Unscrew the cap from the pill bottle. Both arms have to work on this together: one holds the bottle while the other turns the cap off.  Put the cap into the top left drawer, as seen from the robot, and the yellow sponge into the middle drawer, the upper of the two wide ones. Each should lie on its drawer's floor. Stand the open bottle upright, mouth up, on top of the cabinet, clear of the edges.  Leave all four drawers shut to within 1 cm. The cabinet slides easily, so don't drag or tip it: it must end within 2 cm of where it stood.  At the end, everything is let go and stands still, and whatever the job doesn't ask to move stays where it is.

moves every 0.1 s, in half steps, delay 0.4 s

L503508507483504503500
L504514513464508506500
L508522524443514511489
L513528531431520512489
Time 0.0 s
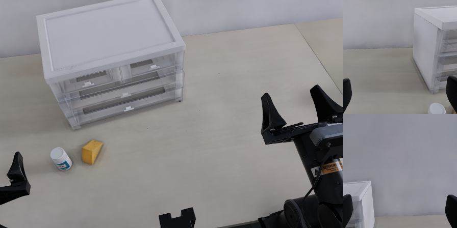C556 R554607334477479595596508525099 L410629310479519596598504520098

L518534538427528514487
L520540540426534516492
L527544543431542514488
L531544544433546513491
L533546542435548513488
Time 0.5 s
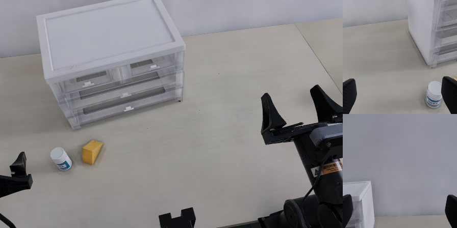C556 R554607334477479595596508525099 L411634313485548586599513510086

L535546543435550513491
L537548543436552515494
L533548542436554517500
L528544535442550516500
L525538531449544514500
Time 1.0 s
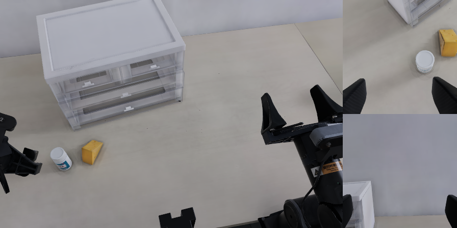C556 R554607334477479595596508525099 L416642322498584555593521471066

L521530520460534509500
L516524515468528507500
L509516506481518505500
L504508499489510502500
L503504494494504501500
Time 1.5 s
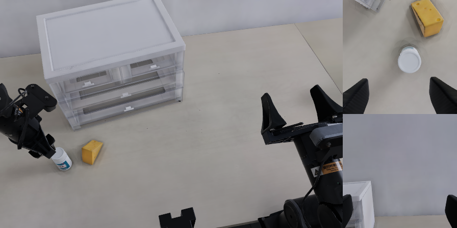C556 R554607334477479595596508525099 L422651331501599516576509436062

L503502496
hold
hold
hold
hold
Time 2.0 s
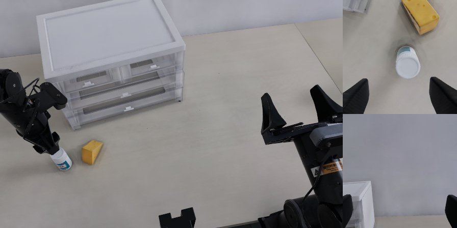C556 R554607334477479595596508525099 L423654333500600507570505429062

hold
hold
hold
L502516498498500502500
L504530499496500501500
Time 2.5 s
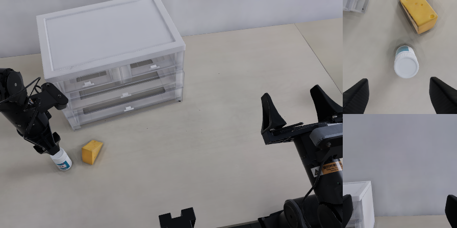C556 R554607334477479595596508525099 L424654333500600506570504428062

L506546499494500501500
L509556495494498501500
L509554497494498499500
L509548497
L506538499498498500500
L506530499
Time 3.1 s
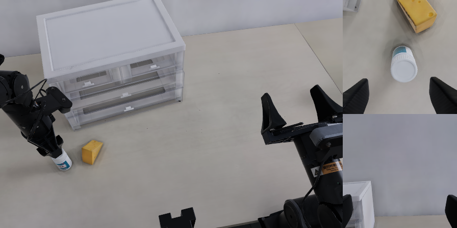C556 R554607334477479595596508525099 L425658332500600502568501427062

L504522499498496500500
L502516498
L501512496
L500506498
L500506498502496500460
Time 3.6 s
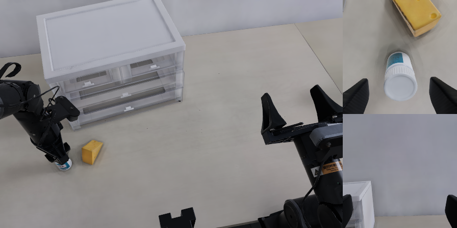C556 R554607334477479595596508525099 L426666332499600498568499427062

L500506498500496500460
L500506498500498500460
L500504498500498500467
L500504498500498500467
L500504498500500500467
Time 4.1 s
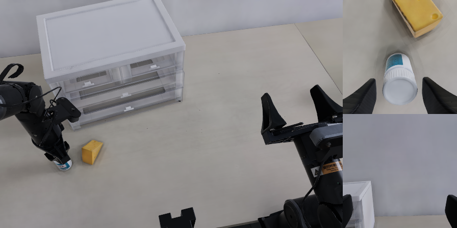C556 R554607334477479595596508525099 L426667332499600498568499427040

hold
hold
hold
hold
hold
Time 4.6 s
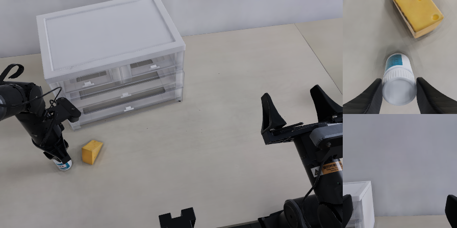C556 R554607334477479595596508525099 L426668332499600498569499428034

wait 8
R487500516499496494500 L501482494502500500490
R475500530498492487500 L504462490506500499490
R446504543499482482492 L503440492510516500490
R422508550500472478492 L502420502516532501490
R395520545498458475491 L498418510518556503490
R378528538498450477494 L499418518520572503490
R356532524496440479491 L500420522521580506490
R345530514497436481493 L502418525523582508490
R339530503501440482491 L502424525523574508490
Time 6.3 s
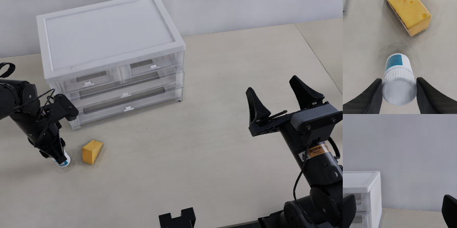C556 R545611342465487593594500535090 L427661331500600504562503422034

R338530497503446480493 L500428526521566508490
R340532489507454481491 L500440522517550507490
R346534490507462485494 L499448518515538505490
R348538486506468491492 L500460510510522502490
R349540484505472493494 L501470506506510499490
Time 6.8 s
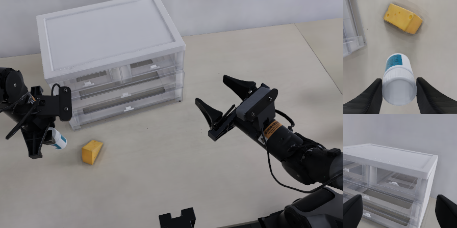C556 R515622346429504571570490571076 L427648336501599517513517402034

R349544480505476495500 L502474502
R351546480507480497500 L500476502
R351546480508482499500 L500478502
R351546482508482499500 L500478502
R367540483510484500500 L502482502
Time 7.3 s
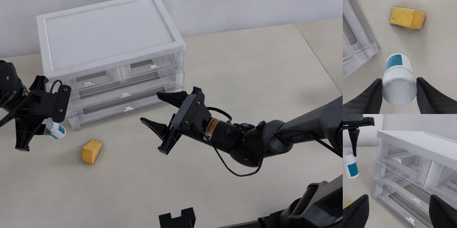C556 R483634342413514548546483587063 L427643339502597523491523403034

R381534484510486500500 L502490500
R409528486508490499500 L500496500
R429522490506492499500
R460512495
R480502499
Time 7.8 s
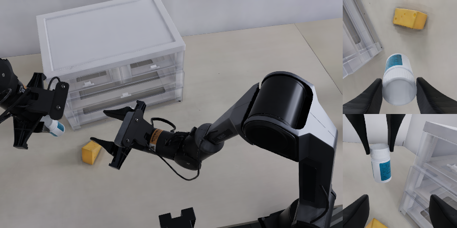C556 R453646338408515536532478592063 L427641339503597524492524403034

R492496501
R494494501
R493494503
R493494503
R496496501
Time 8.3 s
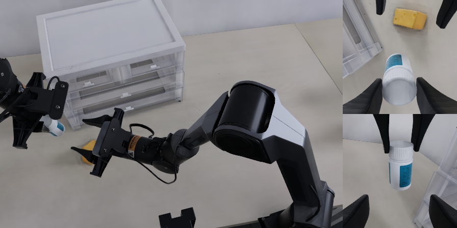C556 R442650335406515531527476593063 L427641339503597524492524403034

hold
hold
hold
R485500506
R472500509
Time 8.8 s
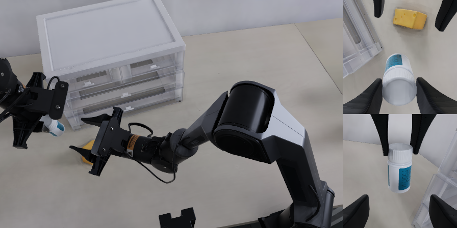C556 R442650336406515532527475593063 L427641339503597524492524403034

R459502513
R453504516
R449504516
R449504516
R455504513
R459504511
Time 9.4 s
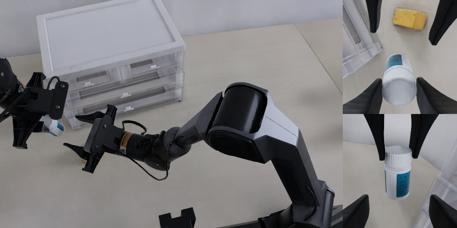C556 R437650338406514532528475593063 L427641339503597524492524403034

R470502507
R477500506
R485500504
R489500502
R494500499
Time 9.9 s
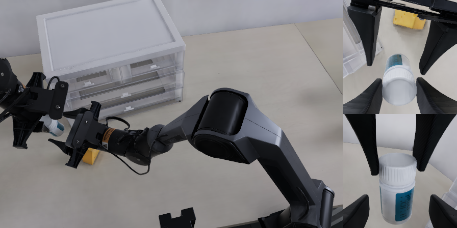C556 R427651341406515532528475593063 L427641339503597524492524403034

hold
R498498498500500500460
R498498498500500500460
R500498500500500500460
R500496500500500500466
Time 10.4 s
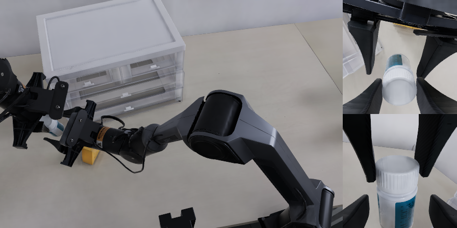C556 R424652342406515532528475593063 L427641339503597524492524403034

R500498500500500500466
R500498500500500500466
hold
hold
hold
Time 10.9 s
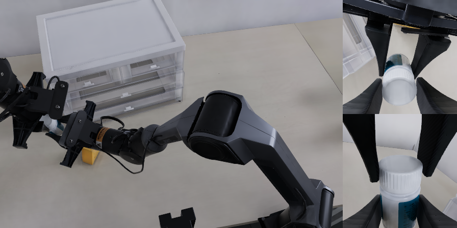C556 R424652342407515532528475593036 L427641339503597524492524403034

hold
L500500498499472494490
L500500498496442485490
L500500498496406475490
L500498500495384469490
L500498500496374467490
L500500498494370466490
L500498498494372466490
L500498498494372466490
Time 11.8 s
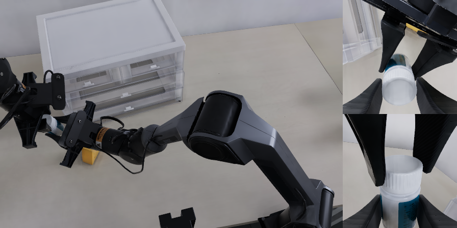C556 R424652342406516532527475593036 L427640339503597524525523406034

L502496498494372466490
L503494496496372467490
L503494496496372467490
L505496497494372464490
L505498497493386468490
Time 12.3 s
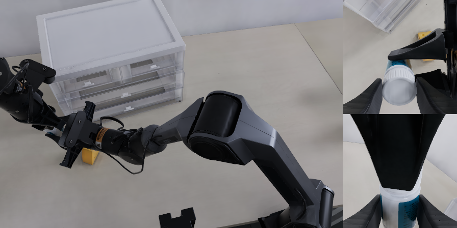C556 R424652341407516532527475593036 L426640339503597524593506464034

L505498497495398473490
L505492497497436481490
L507486495500468490490
L507484495501492496490
L507484495
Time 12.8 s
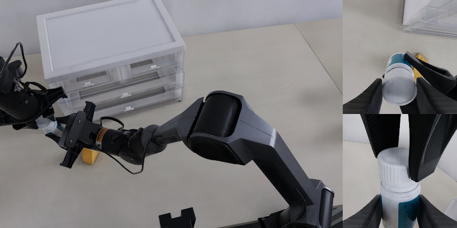C556 R424652341407516532527475593036 L426639338502597524586486549034

L507490497
L506494499
L504498499
L504498501
L504498501
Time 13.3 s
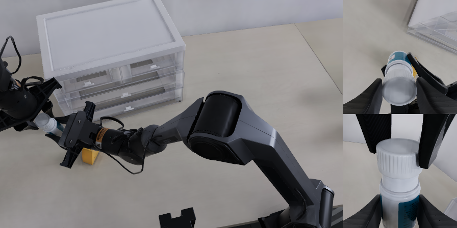C556 R424652341407516532527475593036 L426637337503597524574482565034

L504498501
L504500501
hold
hold
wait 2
L501484496
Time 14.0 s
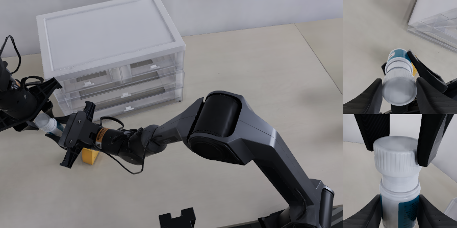C556 R424652341407516532527475593036 L426636337503597523574482565034

L499466492
L492440501511498496490
L484424511522496490490
R519472509501504506490 L475422528533494483490
R539442519502506513490 L469426539540492480490
R567406534499512516490 L471440542537494484490
R585386549493518515490 L475450538532494489490
R597382559484524509490 L483468526521498496490
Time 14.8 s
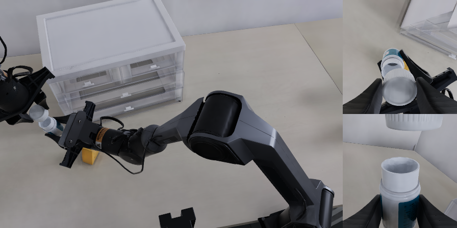C556 R424651341406515532527475593036 L426627338507595530571474565034

R601386562477526502490 L489482516513500498490
R600410582474530496490 L492490509508500501490
R594428599475532492490 L493492507506500501490
R575462629477534490490 L493494507
R555480650477534490490 L493494507
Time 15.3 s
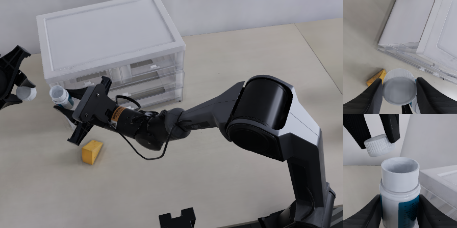C556 R437628348409505540539480590036 L422618343515587548565455562034

R543496662475532492490 L493496505
R539514665469532493490 L495498503
R534540634471526493490
R529556600475520494490
R517560554483512495490
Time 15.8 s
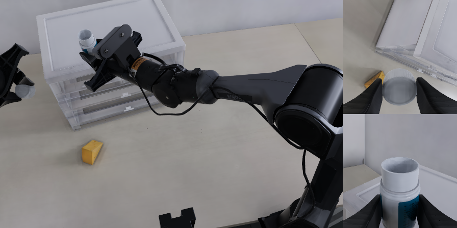C556 R452611372420513559558490581036 L421617344515586550565454560034

R508556526491506494490
R504542511495502495490
R503532507
R505524507
R505522505
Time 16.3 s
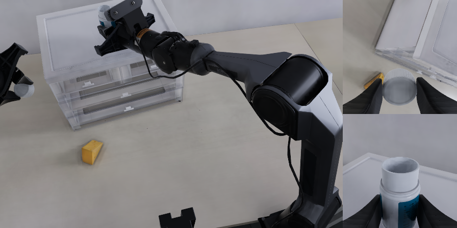C556 R458617394430524568570500572036 L421617344515585550565453560034

R505522505
R505520505
R505520505
R505520505
R505518505
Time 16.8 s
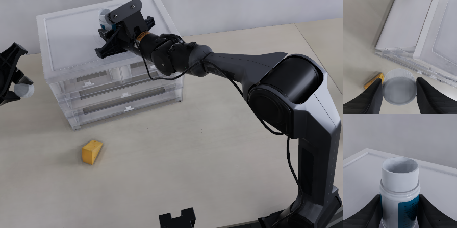C556 R458619394431525568570500571036 L421617344515585550565453560034

R503512505
R502506502
hold
hold
R500502500500500500528
R500502500500500500528
